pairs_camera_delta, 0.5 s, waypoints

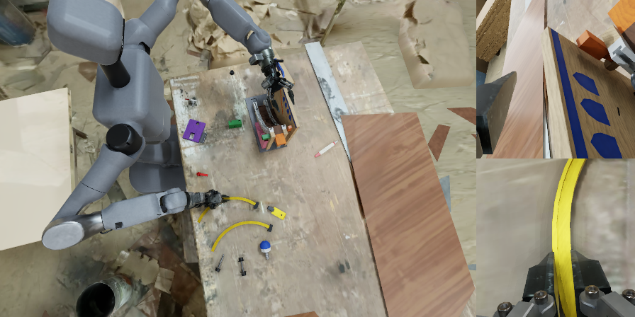R -48 203 1062, 71 10 70, 14 95 -28, 13. L 209 -226 920, 41 91 7, -63 23 74, 79. Camera 1088, 1 -26 -96

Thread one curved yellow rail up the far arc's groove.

R: position x=+0 y=-5 z=-14 rotation rx=+0.0 ry=-0.1 rz=+0.0 grip=-13 | L: position x=-29 y=+5 z=+4 rotation rx=+2.9 ry=-3.1 rz=+3.5 grip=-23
